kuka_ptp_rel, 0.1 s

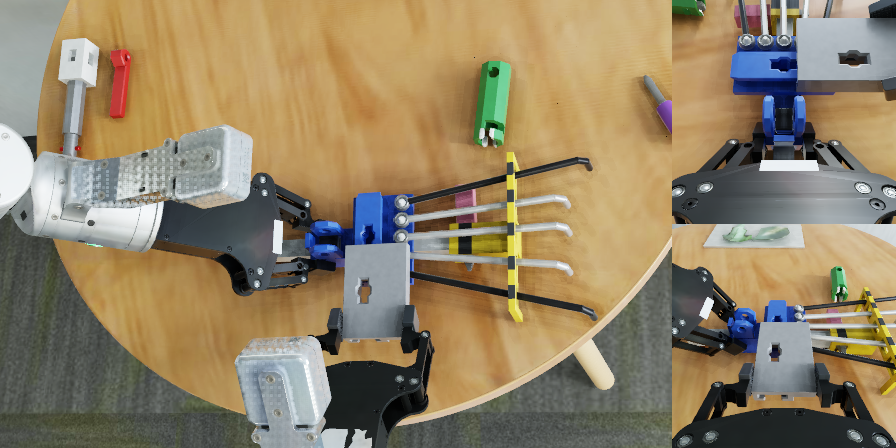R joints 24 22 -74 -96 52 6 -65, 430 -19 51, 87 6 -50, 7 -100 1, 47. L joints -57 23 78 -47 -27 2 -54, 501 42 21, 5 -65 -76, -100 -7 0, 24. Camera 309 -208 715, 28 31 -91, 10 -95 -29

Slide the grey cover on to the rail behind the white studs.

R: PTP_REL {A1 0.30, A2 -0.15, A3 0.20, A4 0.28, A5 0.26, A6 0.20, A7 0.22}
R: GRIP(1.8)
L: GRIP(0.0)
